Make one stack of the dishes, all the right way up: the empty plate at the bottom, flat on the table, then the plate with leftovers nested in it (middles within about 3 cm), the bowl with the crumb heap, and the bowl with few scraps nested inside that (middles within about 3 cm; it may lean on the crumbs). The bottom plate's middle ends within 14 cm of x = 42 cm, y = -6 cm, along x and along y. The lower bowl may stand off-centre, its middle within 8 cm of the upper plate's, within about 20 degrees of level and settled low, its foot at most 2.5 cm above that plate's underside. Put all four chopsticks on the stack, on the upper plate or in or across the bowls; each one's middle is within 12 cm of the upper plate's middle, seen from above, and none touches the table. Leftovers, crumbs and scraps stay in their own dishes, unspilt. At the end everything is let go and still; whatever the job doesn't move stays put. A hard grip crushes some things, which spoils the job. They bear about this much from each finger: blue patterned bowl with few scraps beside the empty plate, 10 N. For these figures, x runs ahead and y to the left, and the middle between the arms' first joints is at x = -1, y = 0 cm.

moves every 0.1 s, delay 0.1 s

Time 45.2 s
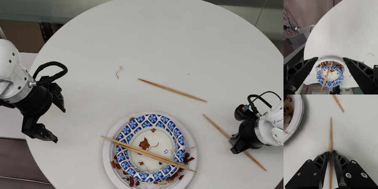C557 R566706342477594527576500565005e601583277 L448674339530595495515500599071e391617271

R503504497
R503504496
R500491496499499499496
R497478495499498499496
R481465498500491501496
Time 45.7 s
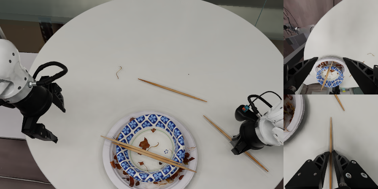C557 R566703341478594525575500566005e601581276 L448674339530595495515500599071e391617271

R469461496501486501496
R465459495501484500496
R464460494500483500496
R464460495500484500496
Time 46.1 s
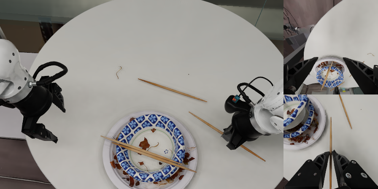C557 R554688339473594521561500580005e601572273 L448674339530595495515500599071e391617271

R464460495500484500496
R479476498501490500496
R495493501
R501501499
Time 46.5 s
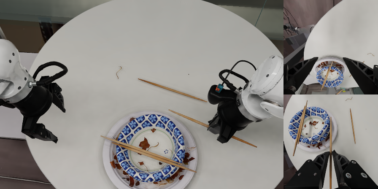C557 R543675338469594516546500589005e598565274 L448674339530595495515500599071e391617271

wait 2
R487502498499500498496
R474502497498499496496
R466501495498498496496
R467502496498498496496
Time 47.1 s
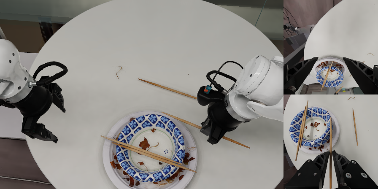C557 R537676337473595514546499589005e594564277 L448674339530595495515500599071e391617271

R467503495497498496496
R467502497498498496496
R468502498498498496496
R468502497498498496496
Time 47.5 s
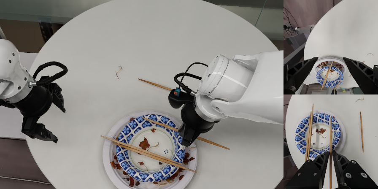C557 R524677335479597511544500590005e585564286 L448674339530595495515500599071e391617271

R469502497498498496496
R469503497498498496496
R474506499499499497496
R479509499
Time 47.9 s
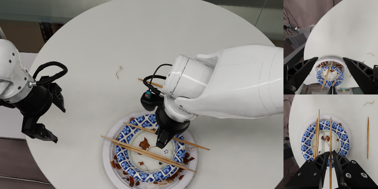C557 R511678334485599508542500591005e574564293 L448674339530595495515500599071e391617271

R486513498e480502510
R488516498e480503509
R496512500
R499507500
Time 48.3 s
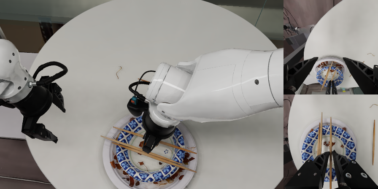C557 R505683333485599507542500591005e567565296 L448674339530595495515500599071e391617271

R500503500499500500514
R500501500499500500513
R500500500500500499509
hold
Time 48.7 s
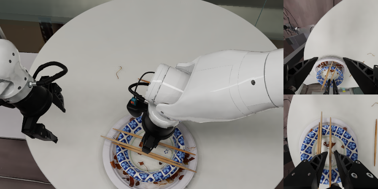C557 R505684333485599507542500591016e566566297 L448674339530595495515500599071e391617271

hold
hold
R500490500
R500480500
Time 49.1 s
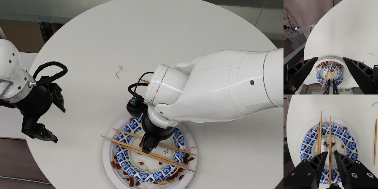C557 R505684333486599507542500591016e567566296 L448674339530595495515500599071e391617271

R506469513504499508505
R513465524507499514505
R520464529507500515500e537491475
R518464528507499516500
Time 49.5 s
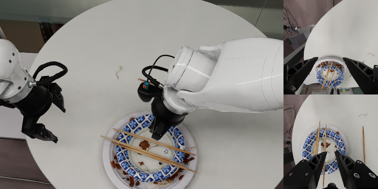C557 R508672339473595512540500592021e576561291 L448674339530595495515500599071e391617271

R513479518505500508500
R506494506
hold
hold
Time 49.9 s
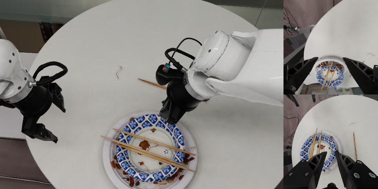C557 R512664345463591516540500592021e583560285 L448674339530595495515500599071e391617271

hold
R501501503e499501501
R502504509500501501500e498504504
R505509518499502502500e496509508
R508514526499503503500e493514512
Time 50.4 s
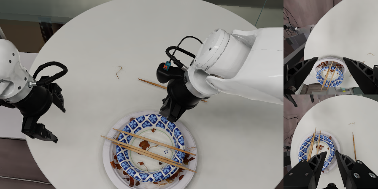C557 R513665347462591516540500592021e582562287 L448674339530595495515500599071e391617271

R511519532499503503500e491518515
R515523535499503503500e489522516
R518526537500503503500e488525517
R522529537501503502500e488528516
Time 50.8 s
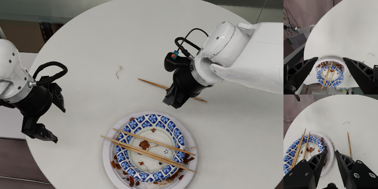C557 R516673360458589517543504590021e578569292 L448674339530595495515500599071e391617271

R523531535e487532515
R524531532501501500500e486534514
R523530528502500501500e486534512
R523529523502499500500e486534509
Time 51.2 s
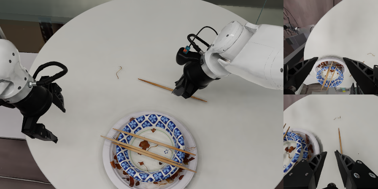C557 R525685374456588519544503590021e573582298 L448674339530595495515500599071e391617271

R522528517501498499500e487533507
R519524513501498498500e488531505
R517521509501498498500e490527503
R512517505501497499500e491522501
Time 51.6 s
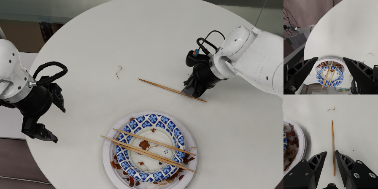C557 R533695381456588518541501591021e568594301 L448674339530595495515500599071e391617271

R510513503e493516501
R507508502e496510500
R503503501e499504500
hold
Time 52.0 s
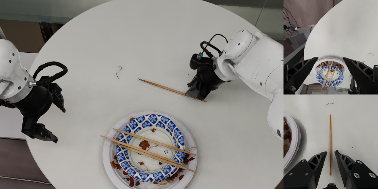C557 R536699382457588518539500592021e565601301 L448674339530595495515500599071e391617271

hold
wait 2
R501507499
R501513499
R501517498
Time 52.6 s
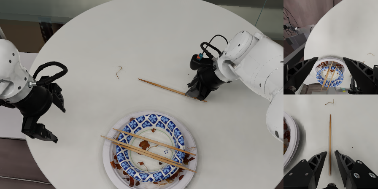C557 R536701382457588518539500592021e564602301 L448674339530595495515500599071e391617271

R501516499
R502512499
R501507500
R500504500500499500479
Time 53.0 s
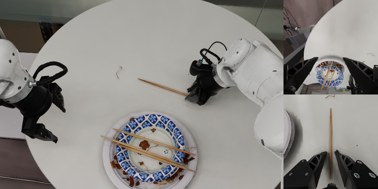C557 R537706382457588518539500592021e562608301 L448674339530595495515500599071e391617271

R500503499500499500479
R501503498500500499492
R501503498500500499495
R501503498499500500495
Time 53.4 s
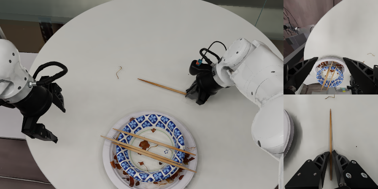C557 R536706382456588519538499592005e561609301 L448674339530595495515500599071e391617271

R501503498499500500495
R499490495
R498477493
R489463484500501500495
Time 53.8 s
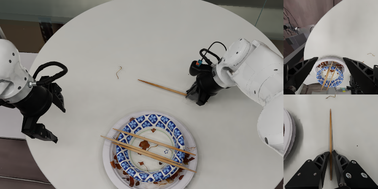C557 R536704381457588518539500592005e564604300 L448674339530595495515500599071e391617271

R482459476
R476457468
R477458468499500501495
R478458469500501501495
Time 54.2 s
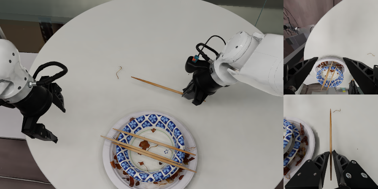C557 R530688371458589519540500591005e575582297 L448674339530595495515500599071e391617271

R478458470
R487475482
R495492495
hold
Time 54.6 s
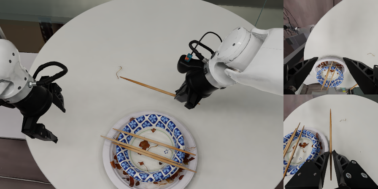C557 R523676362457588520541500591005e581569291 L448674339530595495515500599071e391617271

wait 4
R499500487498501497495
R496500473497501494495
R492498466497500494495
R492498465497499495495
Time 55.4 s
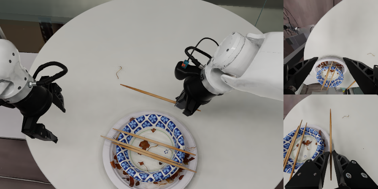C557 R523676355463591518542500591005e581567290 L448674339530595495515500599071e391617271

R493499465497499495495
R493500466497500494495
R494502470498499495495
R494504474498499497495
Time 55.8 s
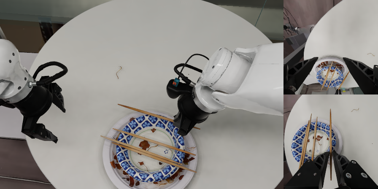C557 R521676341471595514542500591005e582562287 L448674339530595495515500599071e391617271

R496510480
R496515484
R498512490
R499507496
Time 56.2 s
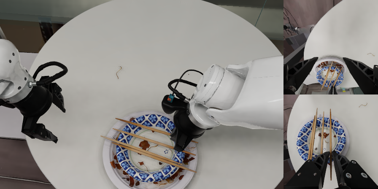C557 R519680333473595513542500591005e582563287 L448674339530595495515500599071e391617271

R500502501500500500514
R500501501500500499512
R499500500501500500508
hold
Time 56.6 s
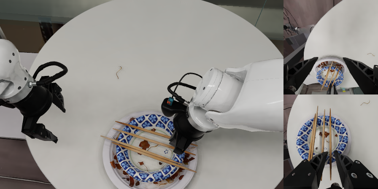C557 R519682333473596512542500591016e582563288 L448674339530595495515500599071e391617271

hold
hold
R500490501
R500480500
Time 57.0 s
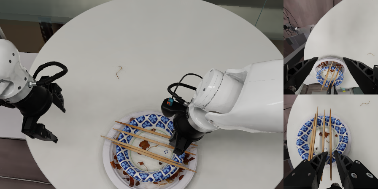C557 R519681333473595513542500591016e583563287 L448674339530595495515500599071e391617271

R513472498500500500534
R526470494500499500534
R534470494501500500519
R533470492
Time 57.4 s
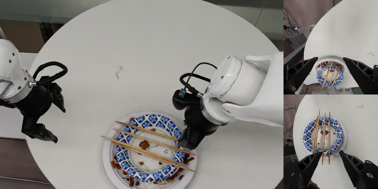C557 R526670331473595512541500591048e588557278 L448674339530595495515500599071e391617271

R533470493
R533469493
R519482496
R505495500
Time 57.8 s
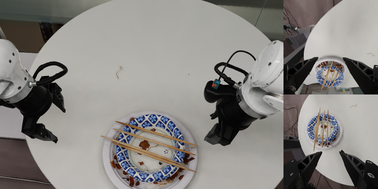C557 R539658329472595513541500591049e596553265 L448674339530595495515500599071e391617271

hold
hold
hold
hold
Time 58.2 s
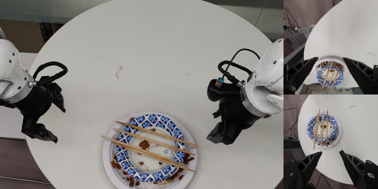C557 R540658329472595513542500591049e597553264 L448674339530595495515500599071e391617271

hold
hold
hold
hold
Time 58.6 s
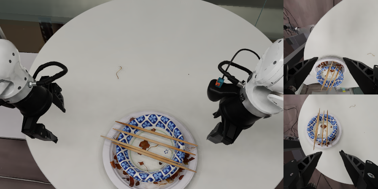C557 R540658329473595513542500591049e597553264 L448674339530595495515500599071e391617271

hold
hold
hold
hold
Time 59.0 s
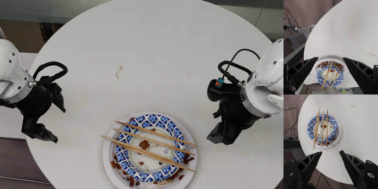C557 R540658329473595513542500591049e597553264 L448674339530595495515500599071e391617271

done
